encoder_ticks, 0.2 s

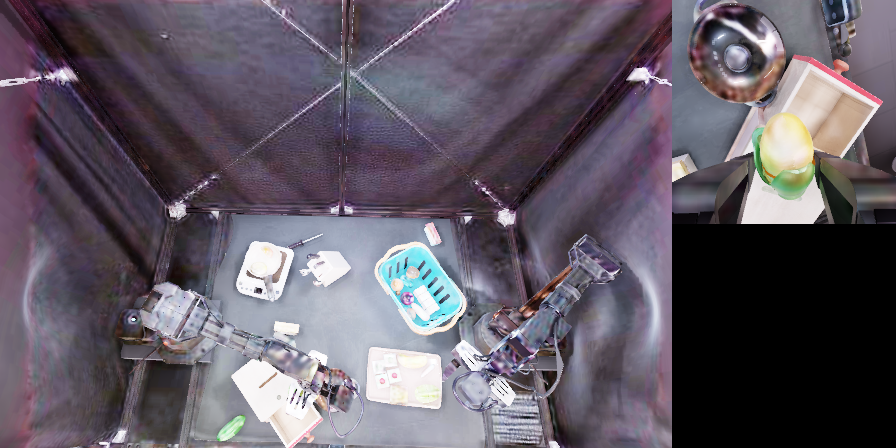R joints 42 -43 37 -2 61 2, -170 -273 271, -37 43 -82, -76 -65 -1, 62. L joints -19 15 -7 -9 85 1, -173 92 180, -13 10 -99, -93 34 16, 39. Camera -232 11 1256, 44 1 -90, 3 -100 0
2524,1554,2465,2021,2742,2073,62,1827,2221,1965,1941,3012,2056,39

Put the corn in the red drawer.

2524,1554,2465,2021,2742,2073,63,1773,2186,1996,1969,2962,2118,0
